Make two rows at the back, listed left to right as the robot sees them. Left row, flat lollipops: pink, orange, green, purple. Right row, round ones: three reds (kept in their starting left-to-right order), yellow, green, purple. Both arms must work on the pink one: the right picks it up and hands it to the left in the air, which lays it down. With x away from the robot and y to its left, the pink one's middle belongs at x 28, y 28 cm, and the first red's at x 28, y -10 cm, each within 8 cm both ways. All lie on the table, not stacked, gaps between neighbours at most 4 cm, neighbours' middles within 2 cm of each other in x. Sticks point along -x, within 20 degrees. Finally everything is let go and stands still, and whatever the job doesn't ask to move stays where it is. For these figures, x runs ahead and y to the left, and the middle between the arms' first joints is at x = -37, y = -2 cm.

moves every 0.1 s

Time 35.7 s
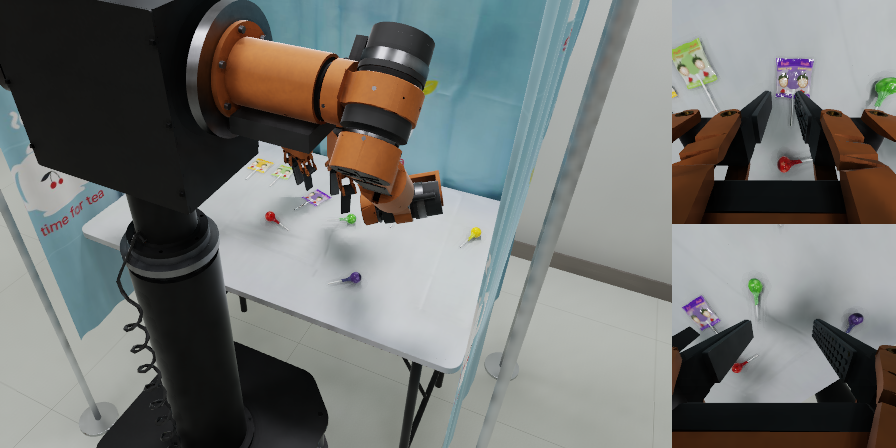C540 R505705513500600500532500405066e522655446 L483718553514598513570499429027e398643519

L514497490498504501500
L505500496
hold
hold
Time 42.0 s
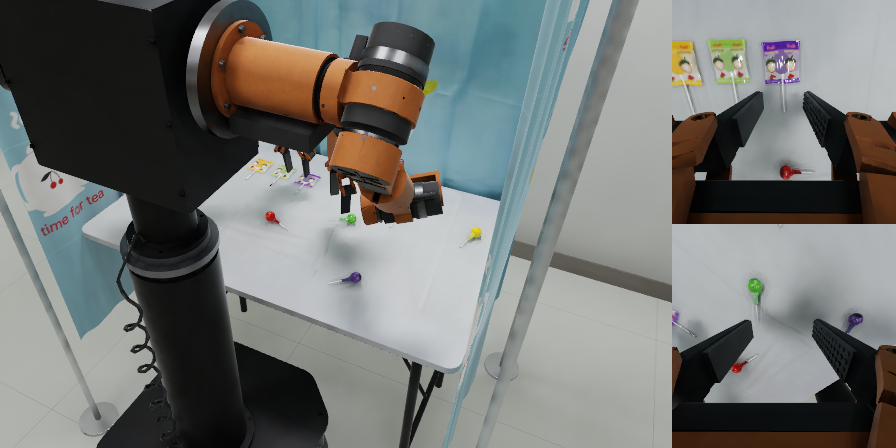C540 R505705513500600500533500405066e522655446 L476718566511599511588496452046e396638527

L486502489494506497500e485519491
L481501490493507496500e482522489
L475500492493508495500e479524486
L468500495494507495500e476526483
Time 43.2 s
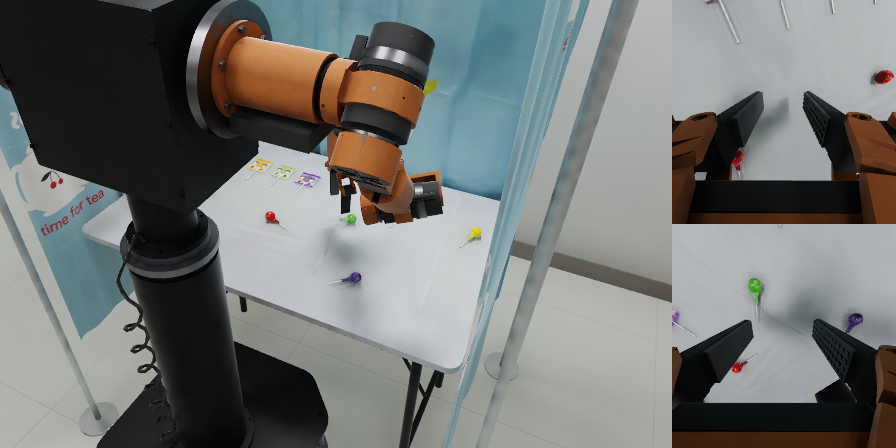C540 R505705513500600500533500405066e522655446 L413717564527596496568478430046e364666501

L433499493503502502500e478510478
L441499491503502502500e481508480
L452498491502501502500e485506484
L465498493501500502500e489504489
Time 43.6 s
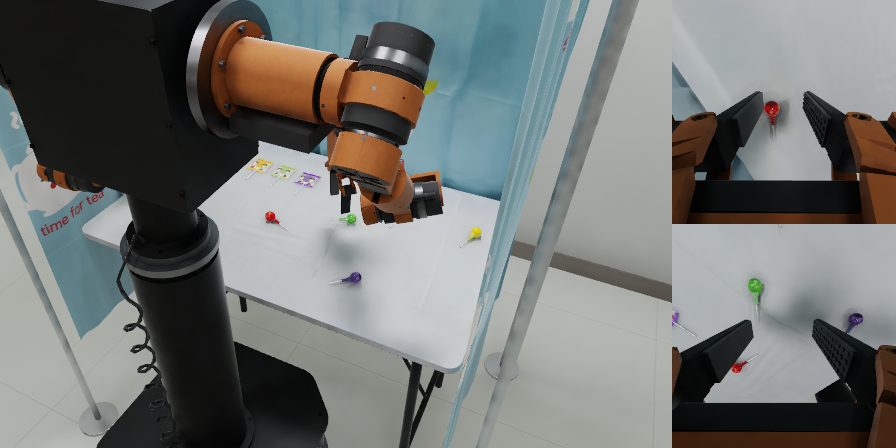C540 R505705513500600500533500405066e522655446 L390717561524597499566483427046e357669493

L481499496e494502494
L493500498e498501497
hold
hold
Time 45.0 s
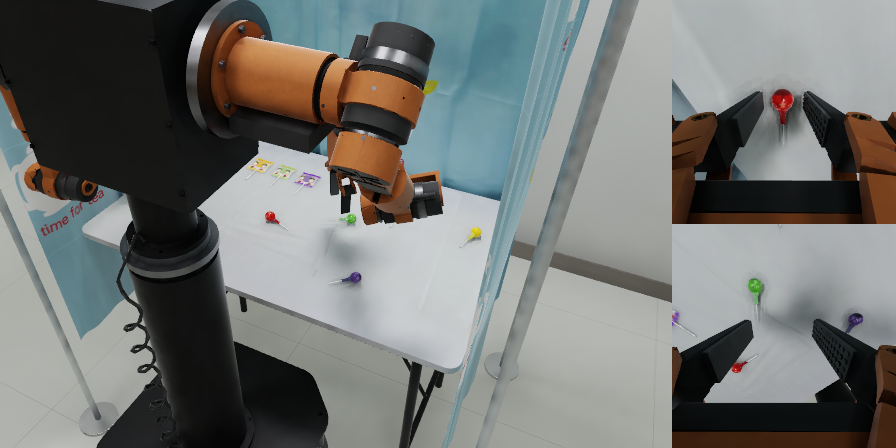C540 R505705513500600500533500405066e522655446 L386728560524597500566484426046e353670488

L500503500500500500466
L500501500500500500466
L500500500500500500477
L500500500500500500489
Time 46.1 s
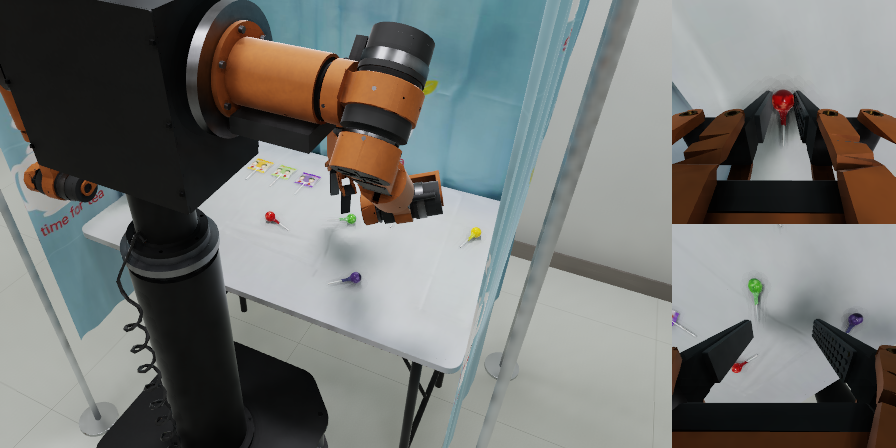C540 R505706513500600500534500406063e521655446 L386729560524597500565484426024e353670488

R495501502500493498479 L500486500
R488503506501483497485 L501474500
R481505509502473496500 L502464500
R478505511503470496500 L519476502501498500490
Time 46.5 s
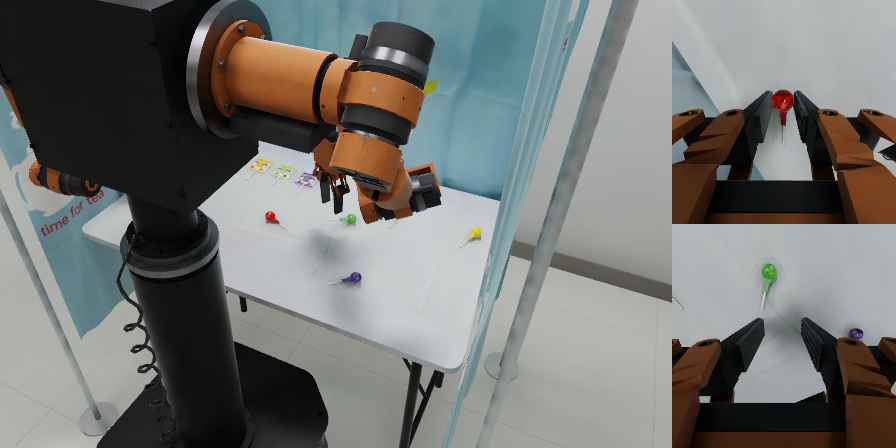C540 R499708515505600503561499421043e521655447 L387718560523597500566485427024e356669491

R476505511504468496500 L535490503501497499490
R476506511505468497500 L550496504500496498490
R476506511505468497500 L559498505500495497490
R476506511505468498500 L563499504500496497490
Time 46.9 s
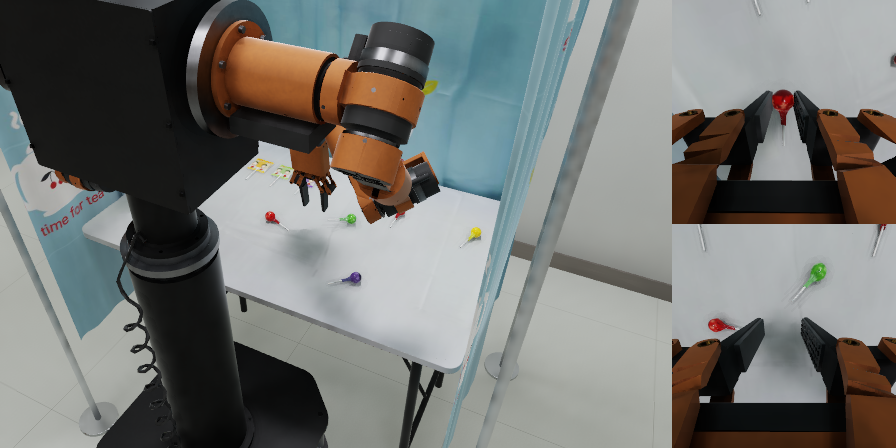C540 R488711520506599512592499461043e521654448 L408716562526597502570483431024e369667492

R476505511505468499500 L563499504500495497490e521494507
R476505511505468499500 L563498505501495497490e515494511
R476506511506469499500e502502498 L562498504501496498490
R476506510506469500500e503502497 L561499504500496498490
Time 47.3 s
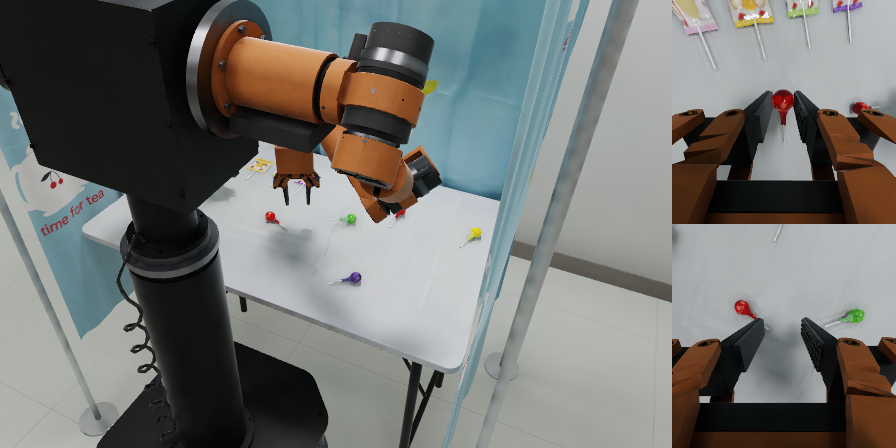C540 R477712526499597523599499511043e523654448 L436716564529596505575480437024e379664495

R475506510505468501500 L562498505501496497490e520488515
R476506510505468502500 L563497505501495498490e515488519
R476506510505469503500 L562498505501496498490
R478505510504470503500 L561498506501496497490
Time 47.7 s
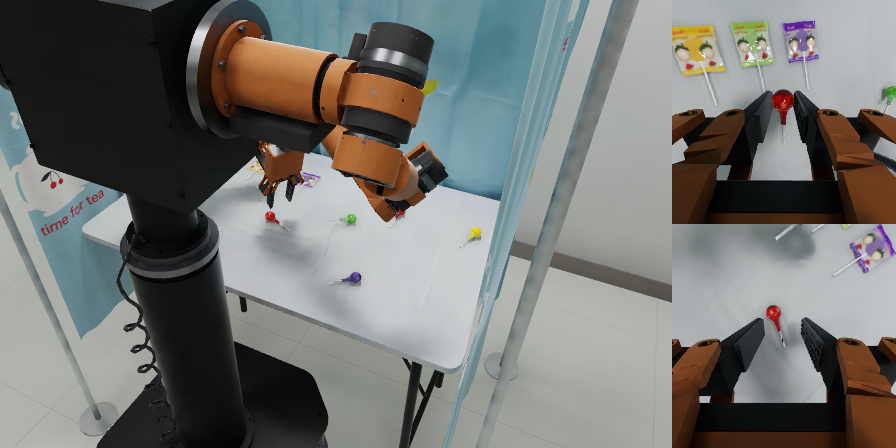C540 R465715530483595525581499558043e526653449 L463716566532594508579478442024e390657501

R479505510503472503500 L562497505501495498490e525479519
R486503507502482503500e496498503 L563497505501495498490e523476524
R492501503501491502500e495501499 L562497506501497498490
R496500501501497501500 L560498505501496498490
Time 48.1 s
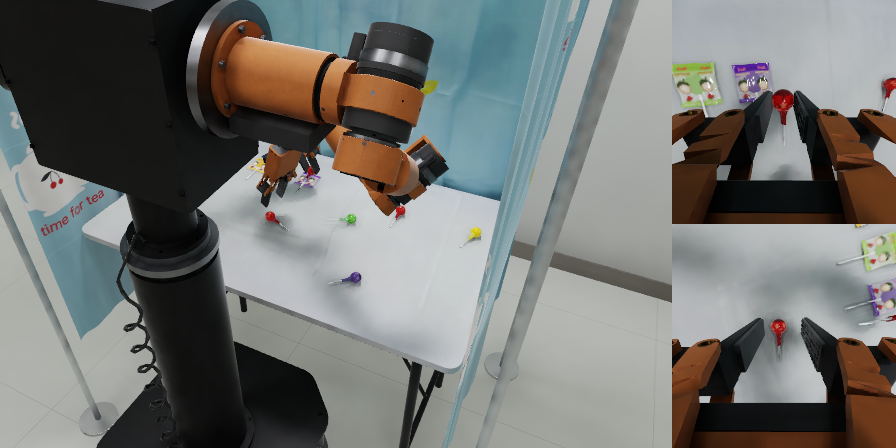C540 R461716533474594523565499576043e526651451 L490716567534593511582476448024e402646509

L560498505502496497490
L541508505502498498490
L523515504
L510521502
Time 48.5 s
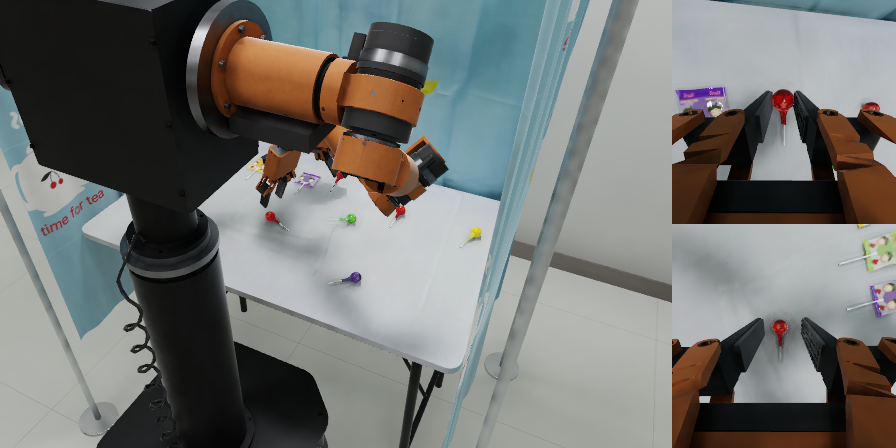C540 R461716533474594523565499576043e526651451 L506721568536592514583475450024e409632519

L501525500
L501515501
L500508500
L501502501500499500515
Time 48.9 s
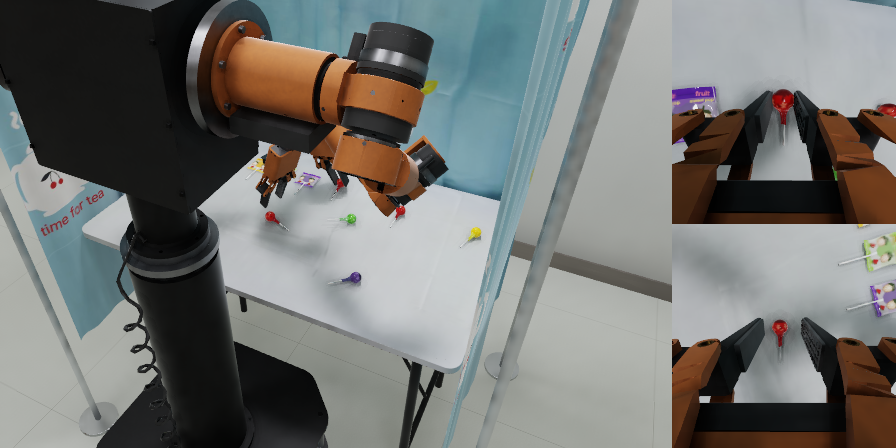C540 R461716533474594523565499576043e526651451 L507726568536592514583475450025e411629521

L500500500499499500515
L500499500500500500512
hold
Le498498505
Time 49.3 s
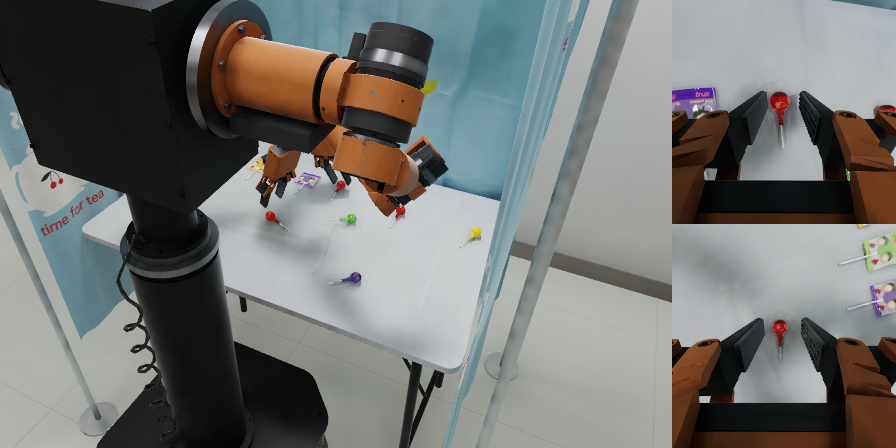C540 R461716533474594523565499576043e526651451 L507726568536592514583475450037e411628522

Le498498505
hold
hold
hold
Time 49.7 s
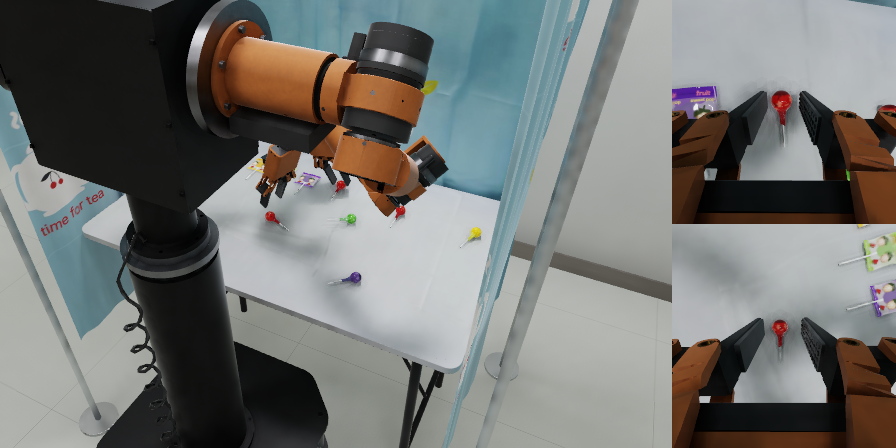C540 R461716533474594523565499576043e526651451 L506727568536592514583475450037e410628522

hold
hold
hold
hold
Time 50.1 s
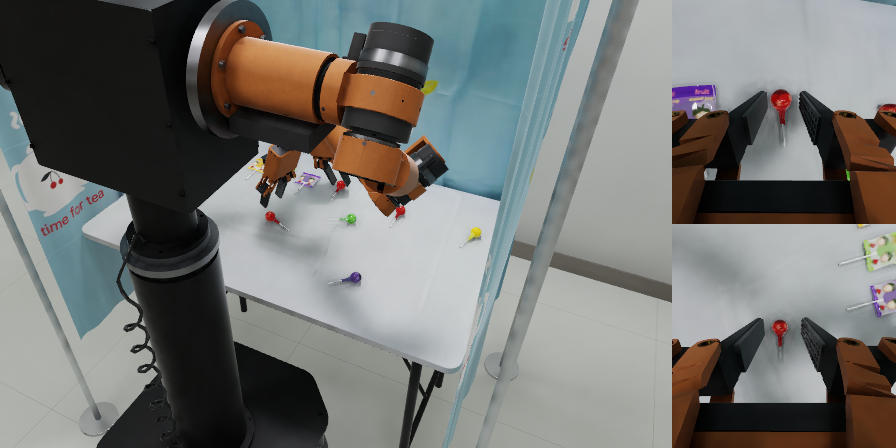C540 R461716533474594523565499576043e526652451 L506727568536592514583475450037e410628523

R499503500
R499507499
R498515498499500499500
R497522498
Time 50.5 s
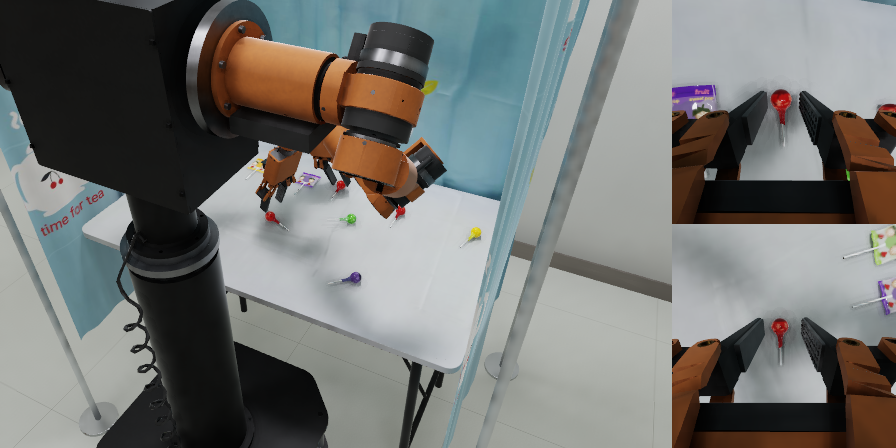C540 R461720532475594523565499576043e525652450 L506727568536592514583475450037e410628523

R497523498
R499522499
R499515500
R499508499e493504496
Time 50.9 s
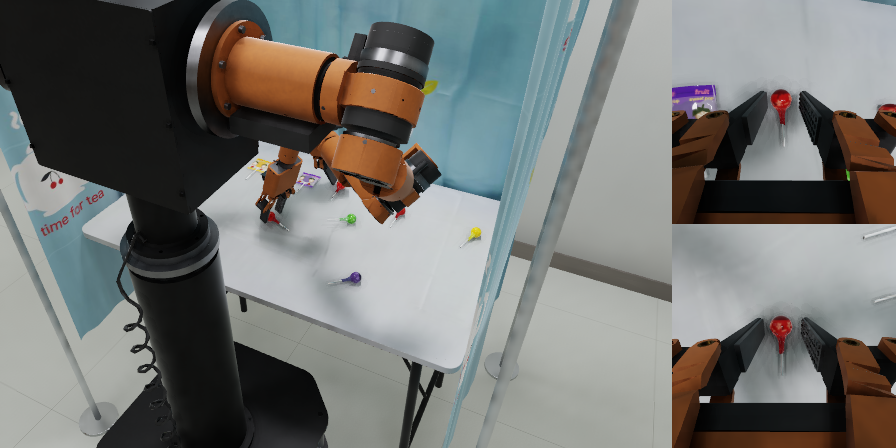C540 R460728532475594523565499576043e523654448 L506727568536592514583475450037e410628523

R500503500500500500468e494503497
R500501500499500500468
R499500500500500500478
R499499500500500500489
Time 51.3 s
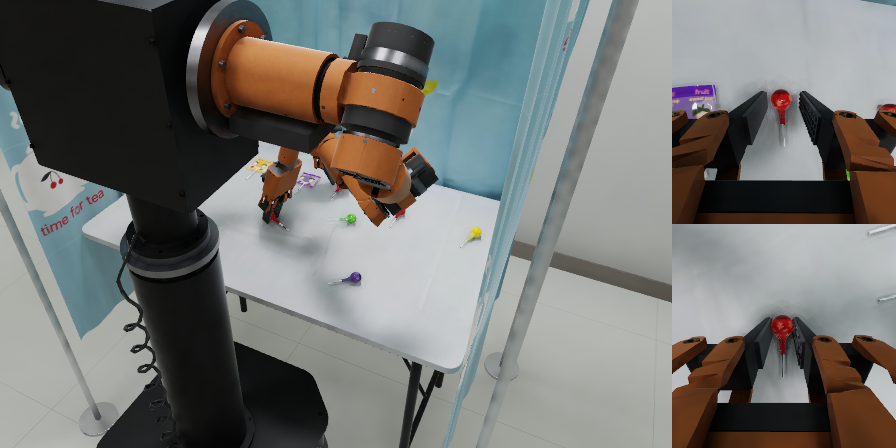C540 R460729532475594523565499576023e522655447 L506727568536592514583475450037e410628523

R500500500500499500489
R500500500500500500489
hold
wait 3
R500492500 L500494500
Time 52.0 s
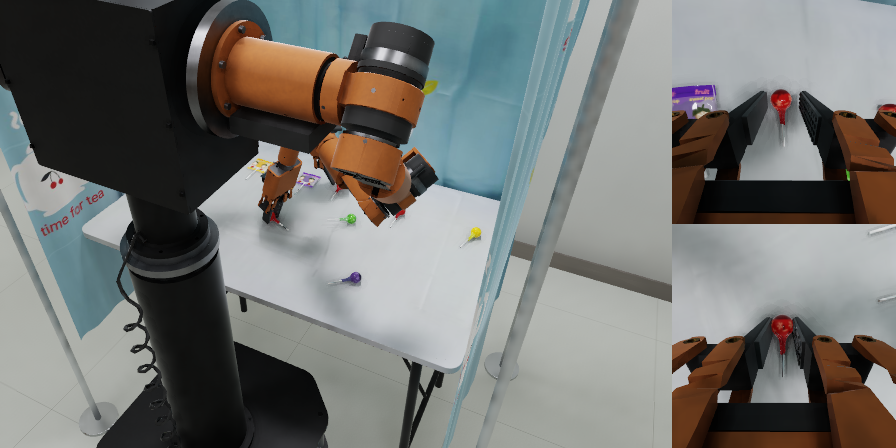C540 R460729532475594522565500576023e522654448 L507726568536592514583475450037e410628523

R500485500 L500488500
R501474501 L497483501
R503464502500501500490 L495478501
R518477510500511500490 L478488503501499503500e477510514
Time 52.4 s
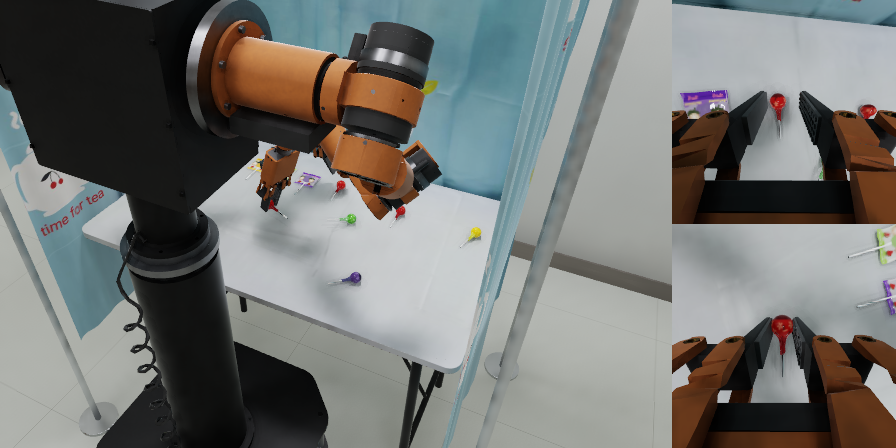C540 R461718532475594523568500573023e523653450 L505717569536592515583475451037e404631526

R532492519500520500490 L462498506501498505500e470516514
R544499525500527500490 L448502508502498507500
R551500529500532500490 L441502508503497508500
R554500530500533500490 L439502508502498509500
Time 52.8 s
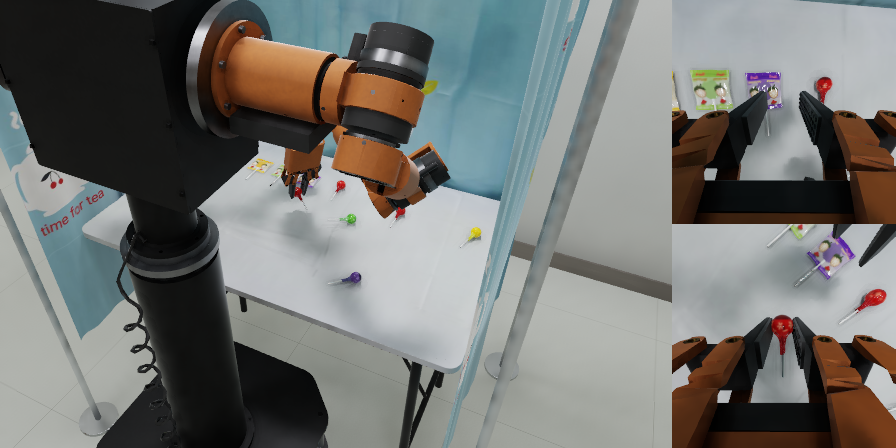C540 R480717543487594531593501537023e526652450 L483717572525595519587486453037e389640530

R553500530501533499490e494496505 L439502509502498509500
R553500530501532499490e491493509 L443501509503498508500e469519497
R552500530500532500490 L447501508502498507500e473519492
R550500530500532500490 L465502504501498505500
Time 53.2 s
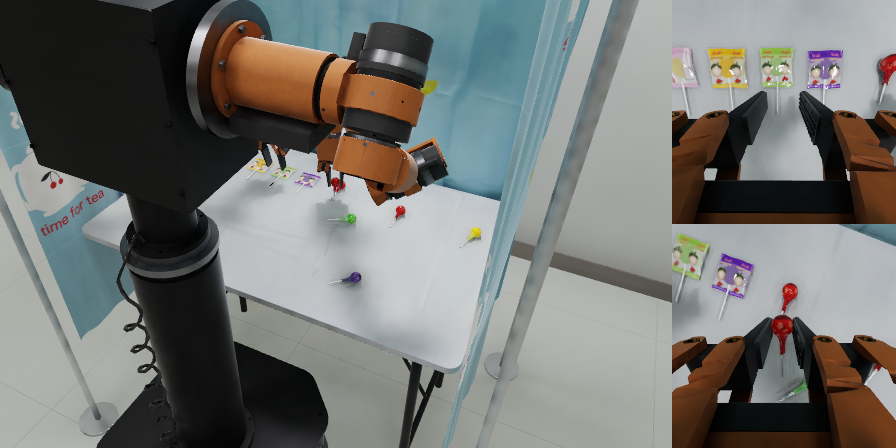C540 R505717556505594533599500486023e524648455 L460718576514597522590498456037e377646531

R550500529500531500490 L483501501
R537509521500522500490 L492501501
R522516514500514499490 L498501500
R509521507500507500490 Le504503494
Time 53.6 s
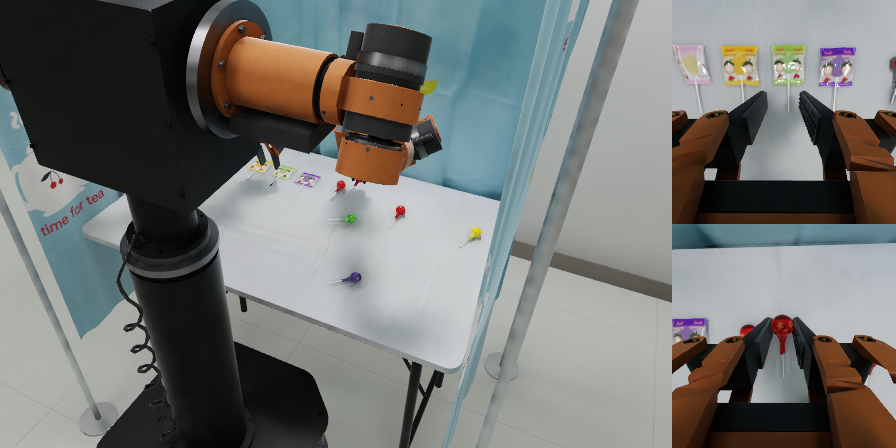C540 R519722564515594531590500456023e522640463 L457718576513597523590499456037e375647531

R501524502 Le504504494
R500518500
R499509500
R499503500500500500515
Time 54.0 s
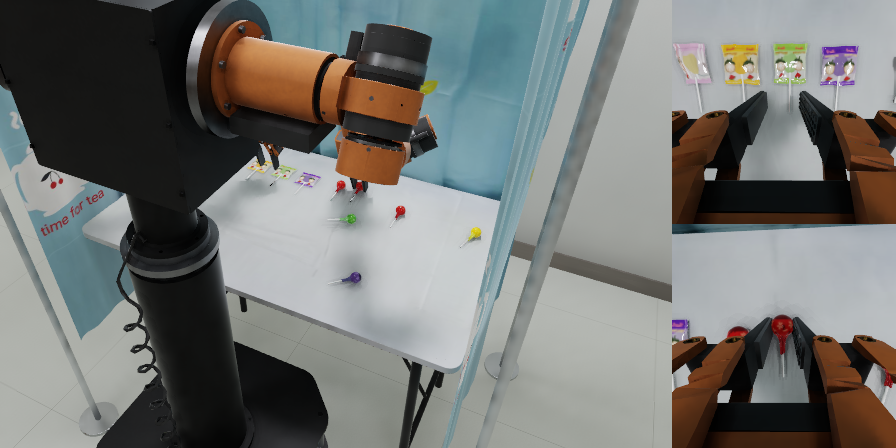C540 R520728565515594531590500456024e520639463 L456718576513597523590499456037e375648529

R499500500500500500515
R500500500500500500512
hold
hold
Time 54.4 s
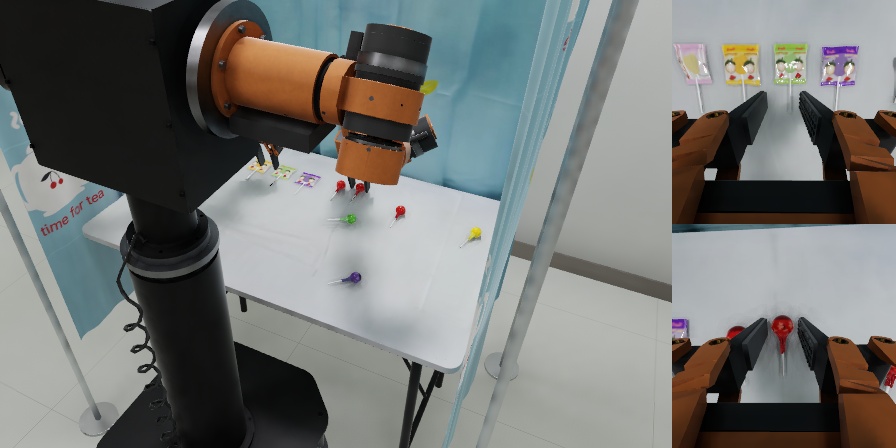C540 R519728565515594531590500456036e520639463 L456718576512597523590499456037e375648529

hold
R500493500
R500486500
R502477499
R503470497
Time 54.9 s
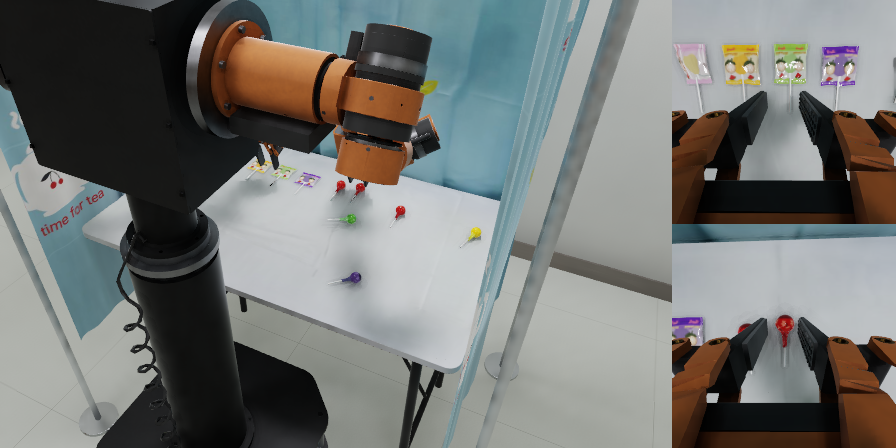C540 R519721564514594531590500457036e522640462 L456718576512597523590499456037e375648529

R515481485498501501509
R526493474496501502509
R537498463494502502507
R543499456492503503500e524516477
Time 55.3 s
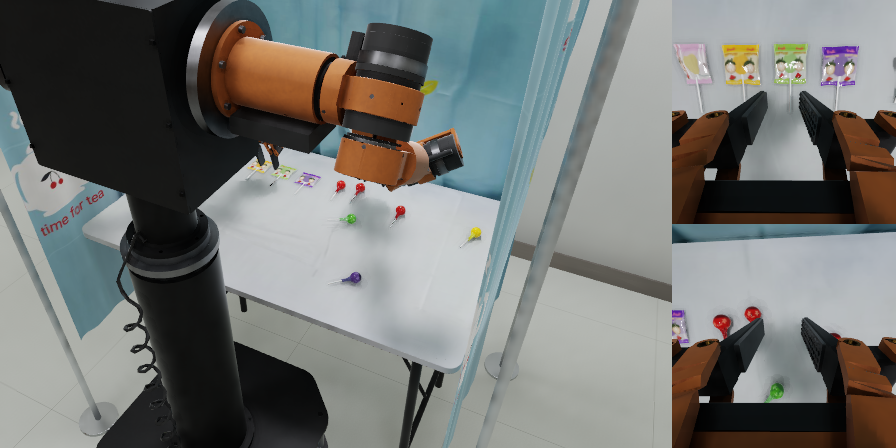C540 R531716552512596524589500455044e532644456 L456718576512597523590499456037e375648529

R542499457493503503500e521514478
R539499460494503503500
R527500473496502502500
R514500486498501501500
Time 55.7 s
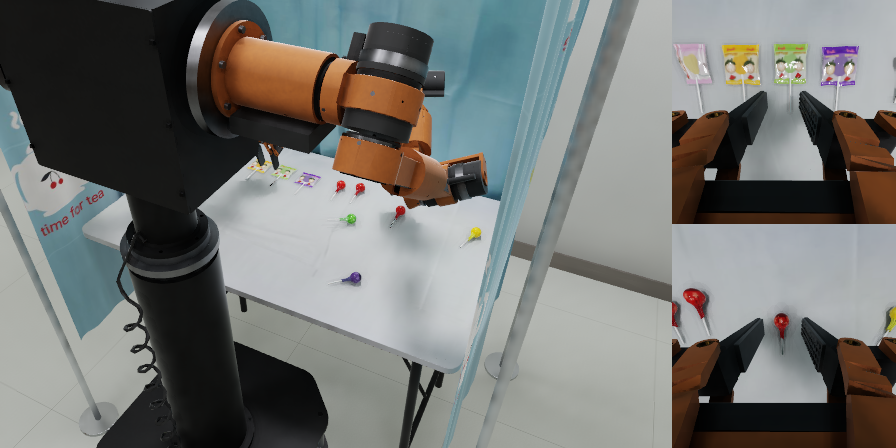C540 R545716538510598516587499451044e540648449 L456718576512597523590499456037e375648529

R505500494
R502500499
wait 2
R499503501
R499507502
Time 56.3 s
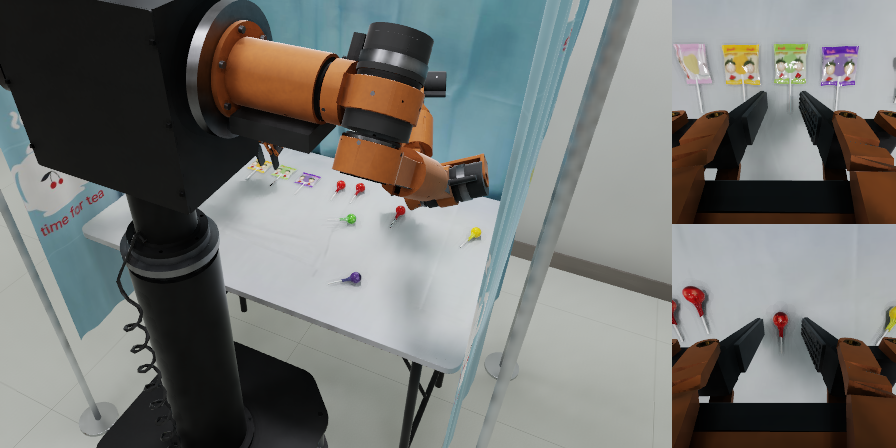C540 R545716538509598516588499452044e541649449 L456718576512597523590499456037e375648529

R499515504
R500522505
R499523503
R500522500
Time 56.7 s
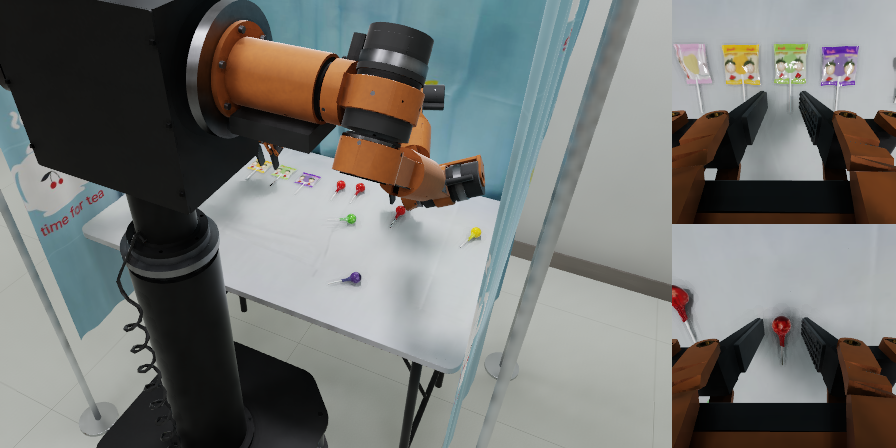C540 R546725539509598516588500452044e539649449 L456718576512597523590499456037e375648529

R500515500
R500508500
R500503500500500501467
R500501500500500501467
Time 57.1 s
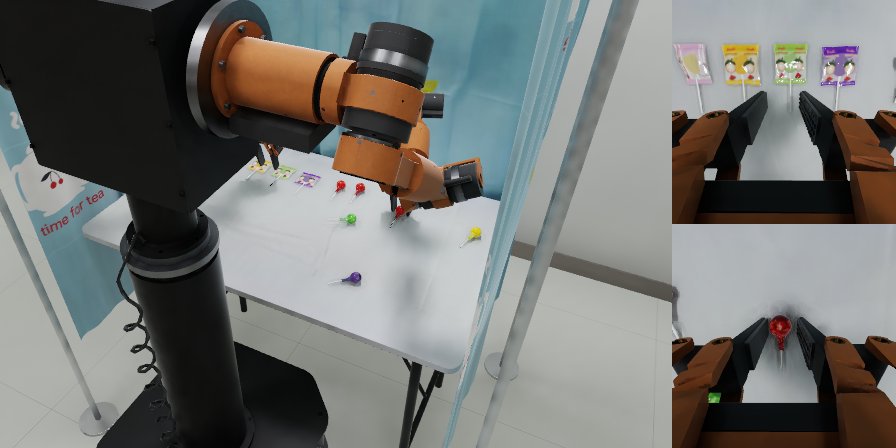C540 R545728539509598516588500452028e538649448 L456718576512597523590499456037e375648529

R500500500500500500478
R500500500500500500489
R500500500500500500489
R500500500500500500489
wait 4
R500493500
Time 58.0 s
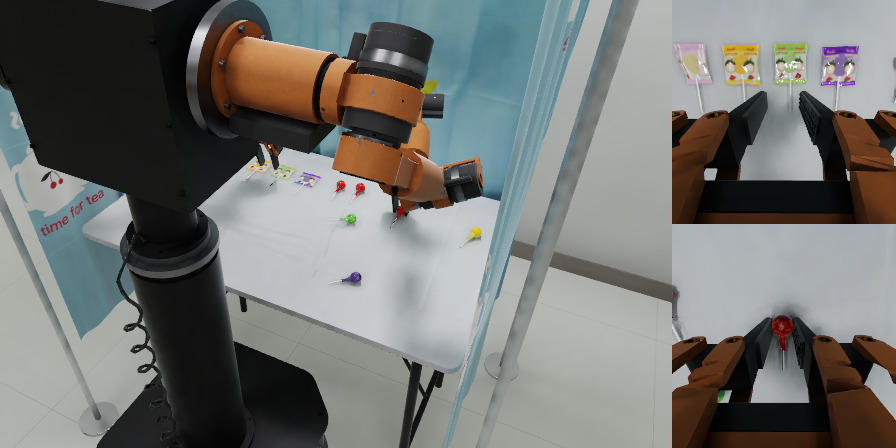C540 R545728539509598515588500452023e539649449 L456718576512597523590499456037e375648529

R500486500
R499474501
R499464502
R490475514503499499490
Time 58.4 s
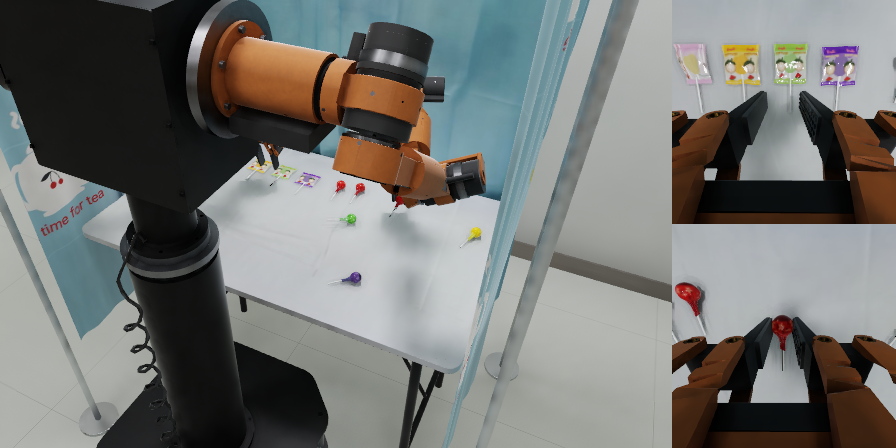C540 R544718540509598516588500452023e538648450 L456718576512597523590499456037e375648529

R481489526504498498490
R471496536505498497490e472491519
R467498544507497496490e466489521
R473508532505497498490
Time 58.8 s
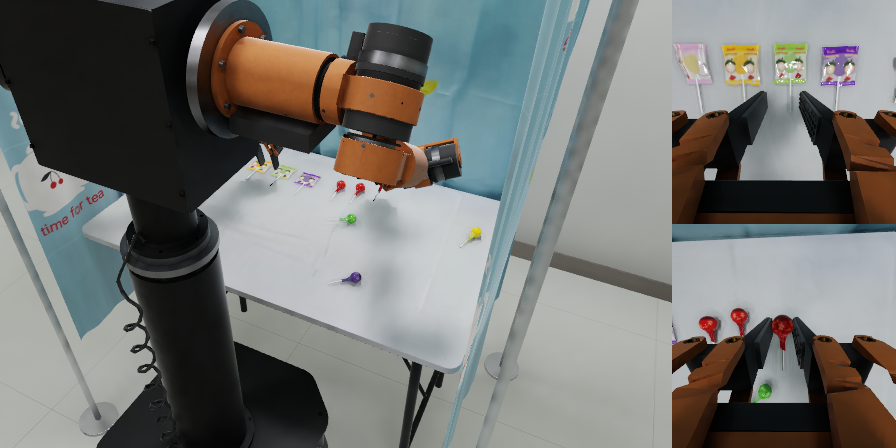C540 R532717555512596524590500456023e529644457 L456718576512597523590499456037e375648529

R485516518503499499490
R494521508
R500524502
R499516500
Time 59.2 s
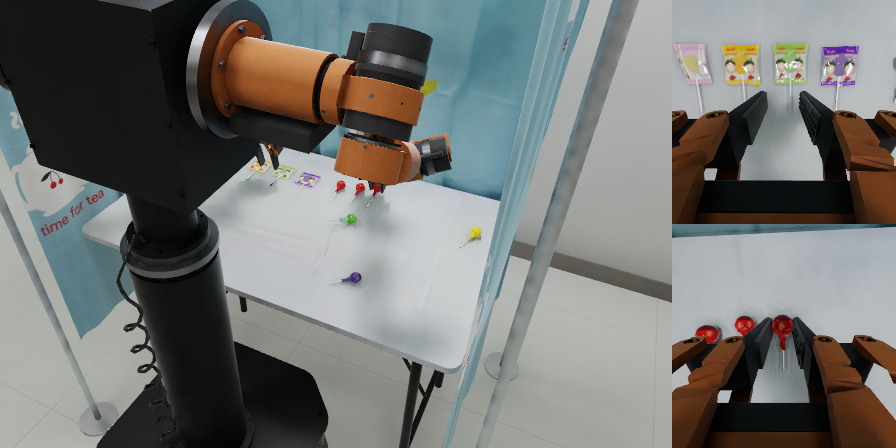C540 R531725558513596526590500456023e526643459 L456718576512597523590499456037e375648529

R499508499
R500503500500500500515
R500500500500500500515
R500500500500500500512
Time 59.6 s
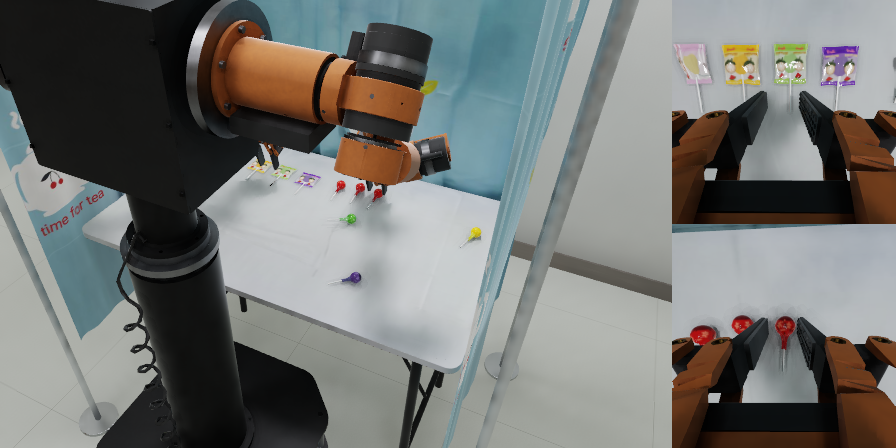C540 R531726559513596527590500456035e526643459 L456718576512597523590499456037e375648529

hold
hold
hold
hold
R500491500
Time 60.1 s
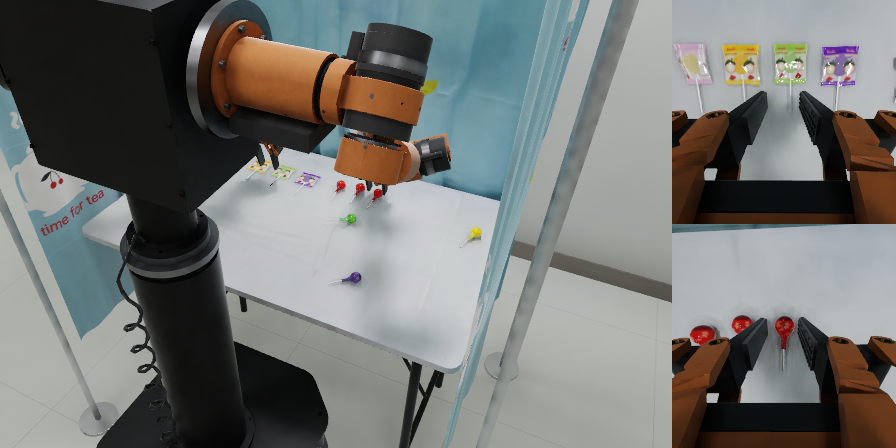C540 R531726558513596526590500456036e526643459 L456718576512597523590499456037e375648529

R500482500
R500479501500500500509
R500479501500500500509
R501489500500500500507
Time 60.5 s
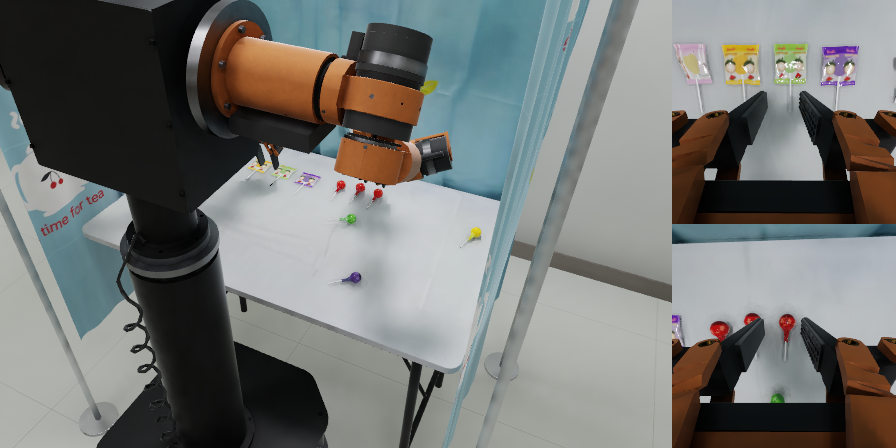C540 R529718558513596526590500456043e526643459 L456718576512597523590499456037e375648529

hold
hold
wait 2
R501499499e500503497
R506497497502501501500e500507493
